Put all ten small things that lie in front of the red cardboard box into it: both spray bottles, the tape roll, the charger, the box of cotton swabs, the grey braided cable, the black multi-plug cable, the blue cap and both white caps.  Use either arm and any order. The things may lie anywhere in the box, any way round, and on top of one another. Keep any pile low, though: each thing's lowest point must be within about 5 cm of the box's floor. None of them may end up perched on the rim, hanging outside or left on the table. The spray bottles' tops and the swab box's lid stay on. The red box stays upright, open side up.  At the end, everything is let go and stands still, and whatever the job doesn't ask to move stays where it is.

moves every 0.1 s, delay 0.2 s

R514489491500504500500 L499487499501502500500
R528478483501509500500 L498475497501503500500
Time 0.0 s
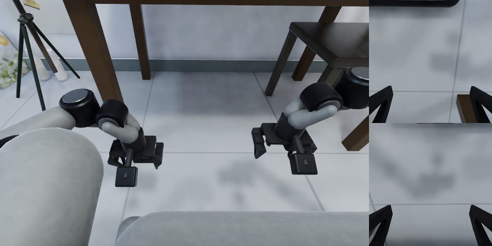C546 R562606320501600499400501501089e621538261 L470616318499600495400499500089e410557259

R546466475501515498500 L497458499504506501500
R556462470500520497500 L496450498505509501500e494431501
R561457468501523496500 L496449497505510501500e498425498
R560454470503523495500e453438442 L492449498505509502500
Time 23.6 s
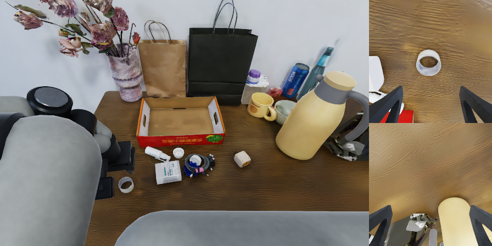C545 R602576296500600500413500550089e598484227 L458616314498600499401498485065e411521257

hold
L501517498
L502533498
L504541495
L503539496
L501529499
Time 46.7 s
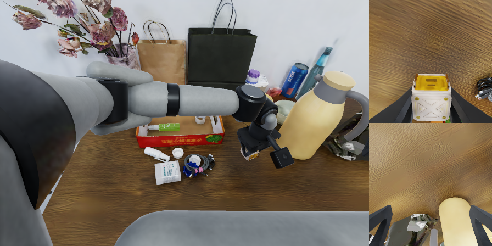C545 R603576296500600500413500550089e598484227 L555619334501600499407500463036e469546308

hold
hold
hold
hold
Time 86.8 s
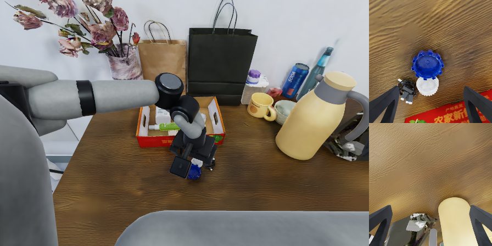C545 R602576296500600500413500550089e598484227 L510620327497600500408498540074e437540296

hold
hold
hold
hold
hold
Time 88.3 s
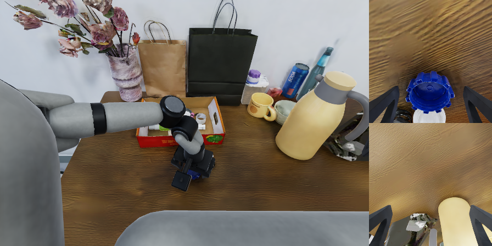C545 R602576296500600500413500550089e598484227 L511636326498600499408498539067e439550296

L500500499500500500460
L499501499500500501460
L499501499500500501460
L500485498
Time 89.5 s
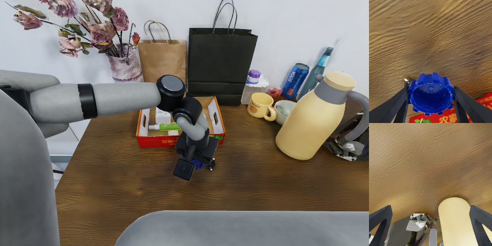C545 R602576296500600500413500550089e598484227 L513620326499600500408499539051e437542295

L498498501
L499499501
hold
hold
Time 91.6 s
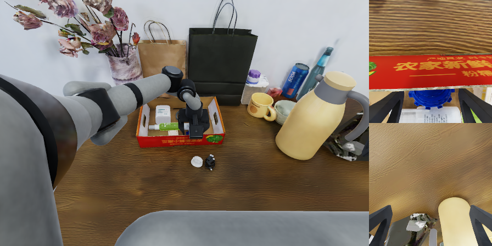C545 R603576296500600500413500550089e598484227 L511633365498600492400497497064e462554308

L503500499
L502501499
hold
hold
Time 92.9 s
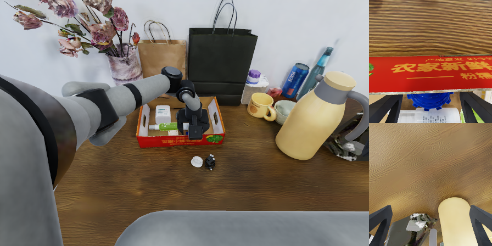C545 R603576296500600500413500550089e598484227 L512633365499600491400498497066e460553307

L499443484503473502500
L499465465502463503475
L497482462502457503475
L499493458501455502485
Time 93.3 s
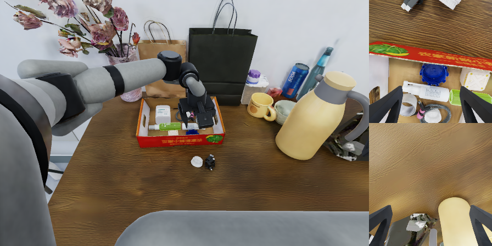C545 R603576296500600500413500550089e598484227 L514615360501600494404499471061e450543304

L502494460502456501500
L503497462503458502500
L504502459502459501500
L505513472500477500500
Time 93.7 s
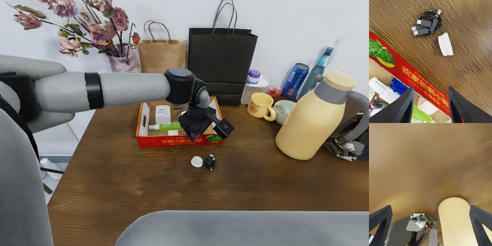C545 R602576296500600500413500550089e598484227 L513613344501600497441498419039e440539298

L508520487499495499500
L503516497
L502505499
L504498501
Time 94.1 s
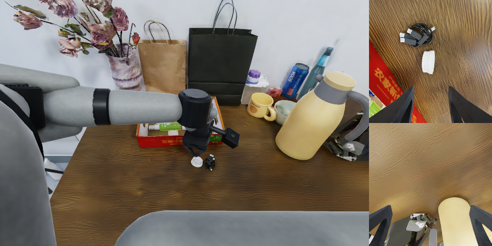C545 R602576296500600500413500550089e598484227 L513618335501600498467499406039e441542298

L504497502
L503497502
L503497502
L503498502
L502499501
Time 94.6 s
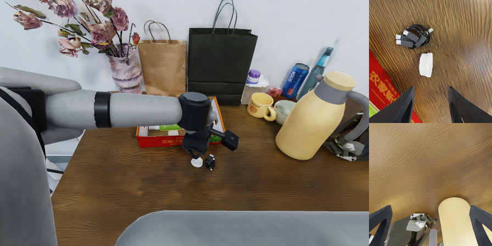C545 R602576296500600500413500550089e598484227 L513619334501600498466498406039e441543298

hold
hold
hold
L502513500500506500500
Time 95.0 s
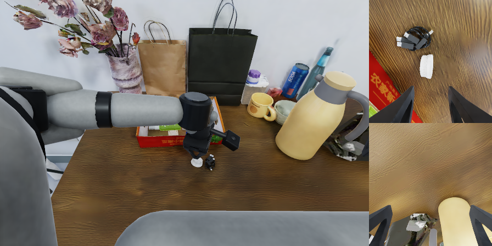C545 R602576296500600500413500550089e598484227 L514619334501600498466498406039e442544298

L504527500500512500500
L503534497500508500500
L502535493
L502525496
L501519497
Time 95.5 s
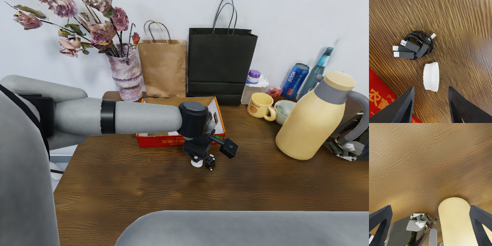C545 R602576296500600500413500550089e598484227 L515628336501600499457500410039e442547298

L501510497499501500461
L501504496499501500461
L501501496499500500474
L501501497499500500486
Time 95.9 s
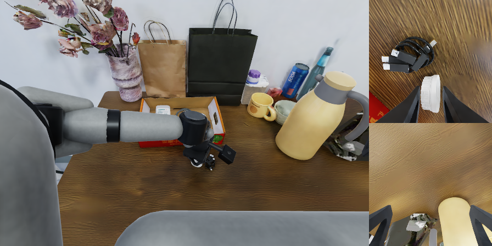C545 R602576296500600500413500550089e598484227 L515634336501600499457500410020e443551298

L501501497499500500486
L501501497499500500486
L500486497
L500471498
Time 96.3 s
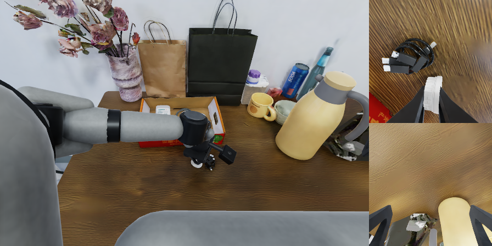C545 R602576296500600500413500550089e598484227 L515634336501600499456500410014e443550298

L500457499
L495453504
L496468505
L497486504
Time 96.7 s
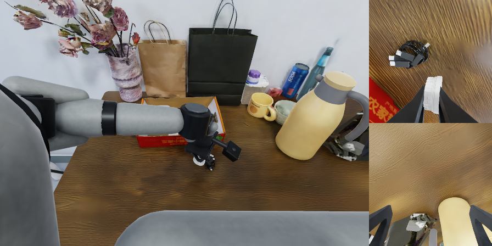C545 R602576296500600500413500550089e598484227 L516624333502600498454499411014e442546298

L497498499
L497499499
L497499499
hold
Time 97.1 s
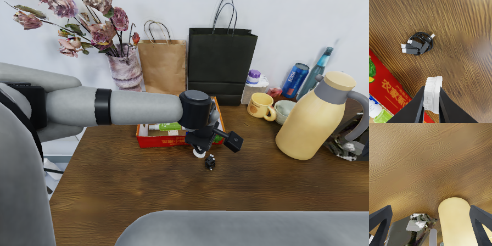C545 R602576296500600500413500550089e598484227 L516618335502600499455500411014e442542298

hold
hold
hold
hold
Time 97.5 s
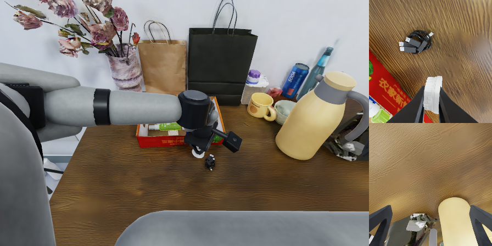C545 R602576296500600500413500550089e598484227 L515618335501600499456499410014e441541298

L505489514500513500490
L510478528499526500490
L512478547501536499490
L515486551502542499490
L517499546500544499490
L519504544499544499490
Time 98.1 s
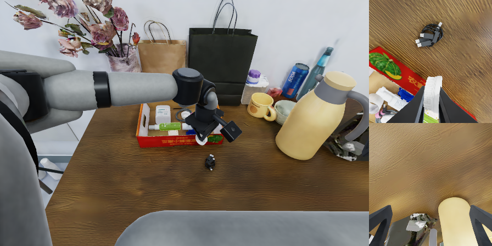C545 R602576296500600500413500550089e598484227 L519613346501600496425498434014e444539300

L520519540499538499490
L521533535499533499490
L518542515498519499490
L516542498498506498490
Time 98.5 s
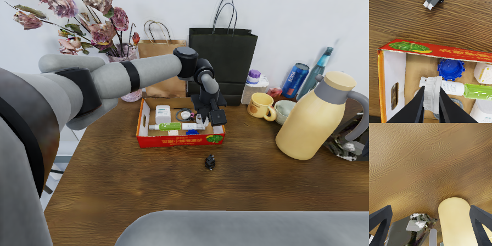C545 R603576296500600500413500550089e598484227 L522616365497600496401497485014e459544307

L511532494
L504525496
L501511499500500498517
L500502498500501498517
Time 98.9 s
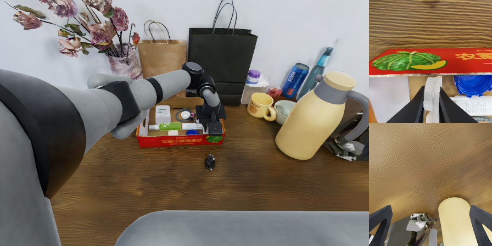C545 R603576296500600500413500550089e598484227 L526631367496600495400496496014e471552310

L499500498500501499515
hold
hold
L502500499
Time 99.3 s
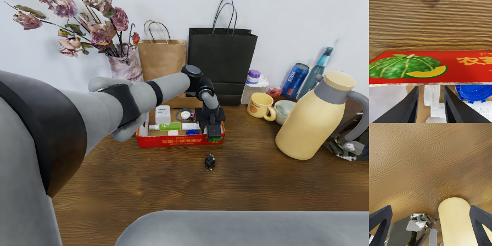C545 R603576296500600500413500550089e598484227 L525632367497600495400497496029e471553309

L502500499
hold
hold
hold
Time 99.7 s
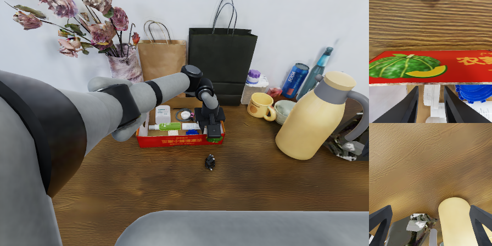C545 R603576296500600500413500550089e598484227 L526632367498600495400498496029e471553309

L498480501
L495461504
L493448489502503501500
L493446470503506501500
L495468445503511502528
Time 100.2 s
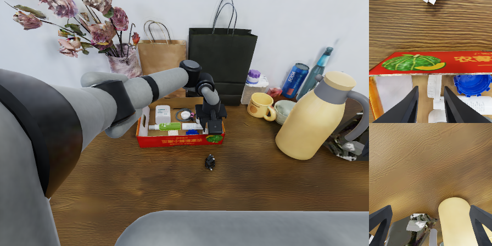C545 R603576296500600500413500550089e598484227 L527624365500600494400500498029e467549309

L493486438504512503528
L494505441502510502516
L496513453501507500500
L495519480502502500500
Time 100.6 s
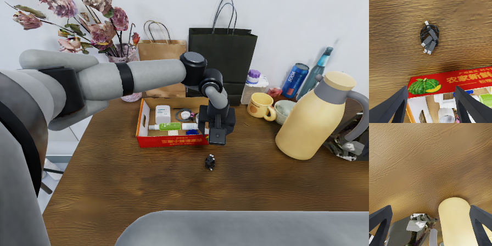C545 R603576296500600500413500550089e598484227 L527613342498600497401499515055e452541305

L496523494
L498515502
L499506502
L501500503
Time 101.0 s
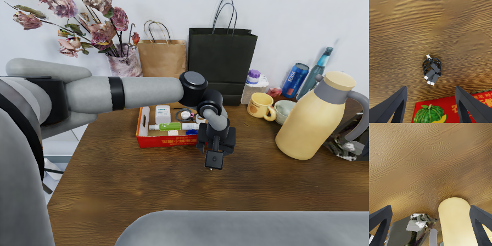C545 R602576296500600500413500550089e598484227 L526620333498600498402499519055e447542302

L500499503
L500499503
L500499503
L501499502
L501499502
hold
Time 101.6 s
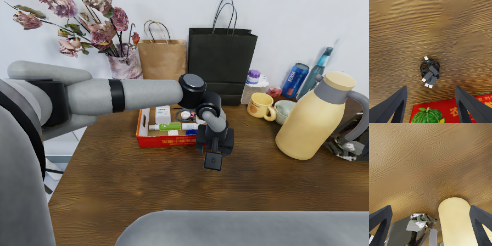C545 R602576296500600500413500550089e598484227 L525621333498600498402498519055e447543302

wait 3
L500514501
L500528501
L500535497
L500534494
L501524496
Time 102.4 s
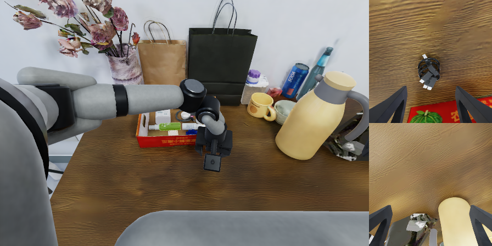C545 R602576296500600500413500550089e598484227 L525627335498600500402498518055e448546302

L501518496
L501509496500501500460
L501504496499501500460
L500501497499501500460
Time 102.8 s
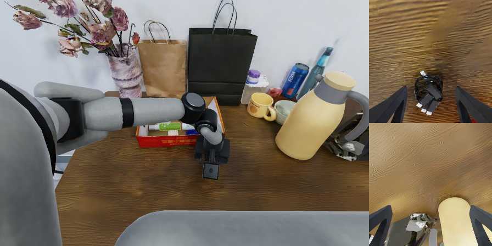C545 R603576296500600500413500550089e598484227 L525636335498600500402498518049e450552302

L501501497499500500473
L500500497499500500473
L501500497499500500473
L500486498
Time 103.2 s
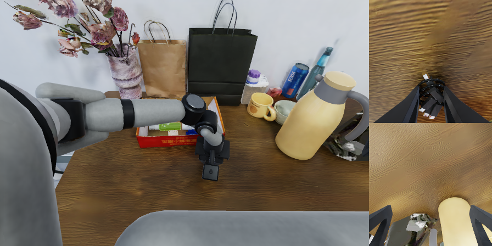C545 R603576296500600500413500550089e598484227 L525636335498600500402498518027e450552302

L500471498
L499457500
L495452506e489477498
L495468507e492487498
L496487504
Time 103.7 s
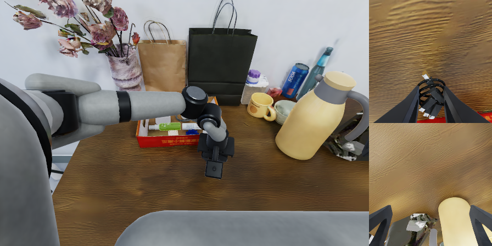C545 R603576296500600500413500550089e598484227 L527626332499600497402500519027e449548302

L495499500
L496501499
L496500499
L496500499
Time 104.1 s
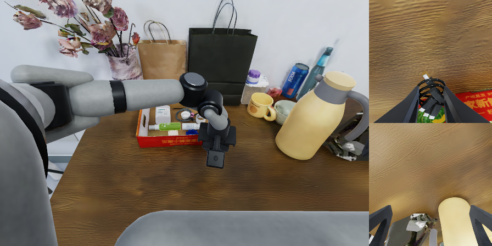C545 R602576296500600500413500550089e598484227 L527620334500600500402500518027e447545302

L497500499
hold
hold
hold
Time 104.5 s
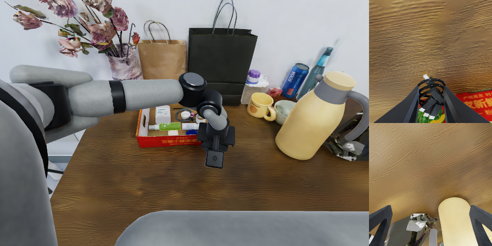C545 R602576296500600500413500550089e598484227 L526620334499600499402499518027e447544302

hold
L488486508500499500490
L477472516499497500490
L457473533500493501490
L446480546501491500490
L437494546500490501490
L439498543499490500490
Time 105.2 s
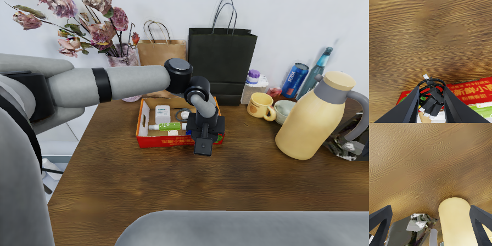C545 R603576296500600500413500550089e598484227 L515613340498600497401498515027e443539300

L443500542499490499490
L443505542499490498490
L455525531499493499490e505525506
L469542521499496499490
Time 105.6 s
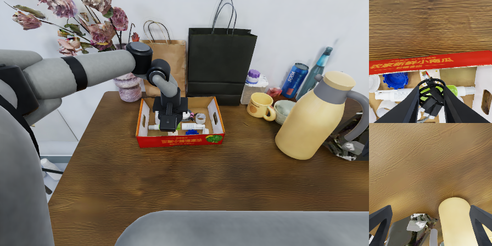C545 R602576296500600500413500550089e598484227 L490612357497600495400497502027e439538298

L494550504498500498490
L504548497
L508532499
L507521501
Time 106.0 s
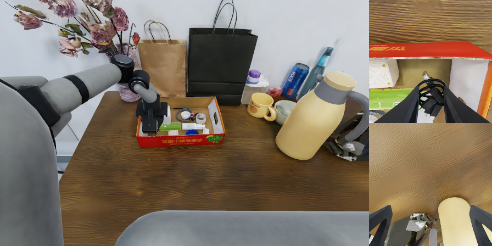C545 R602576296500600500413500550089e598484227 L477627364496600493400496496027e441548300

L501508502500499498517
L499501501500499499517
L499499502501499499515
L500499502
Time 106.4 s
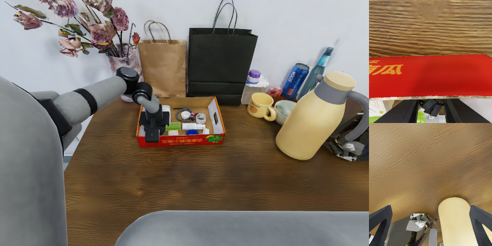C545 R602576296500600500413500550089e598484227 L477635363497600493400497497033e443554300

L501499502
hold
hold
L501500502
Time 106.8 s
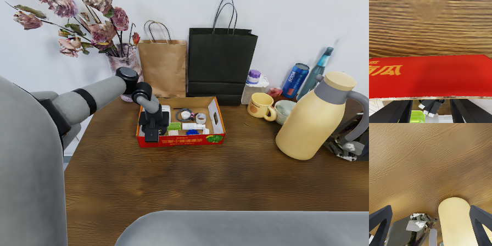C545 R602576296500600500413500550089e598484227 L477635363497600493400497497042e443554300

hold
hold
hold
hold
